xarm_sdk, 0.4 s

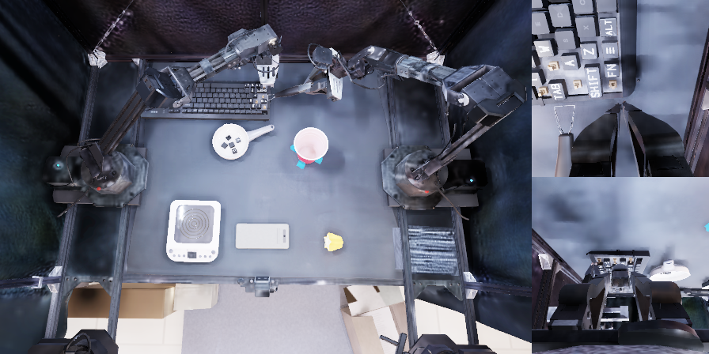R 265 -134 108, 0 72 -70, -100 1 1, 23. L 325 -15 46, 1 1 -100, 100 0 1, 0. Camera -254 -15 1004, 25 1 -97, 1 -100 -1
right.set_servo_cartesian([265.3, -134.1, 108.4, 179.5, 46.0, -91.0])
right.set_gripper_position(325)
left.set_servo_cartesian([325.4, -14.6, 46.2, 179.7, -0.4, 89.8])
left.set_gripper_position(0)

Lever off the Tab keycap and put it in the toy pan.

right.set_servo_cartesian([263.4, -135.9, 105.9, 179.0, 45.7, -91.4])
right.set_gripper_position(0)
left.set_servo_cartesian([321.4, -15.8, 41.1, 179.8, -1.0, 89.3])
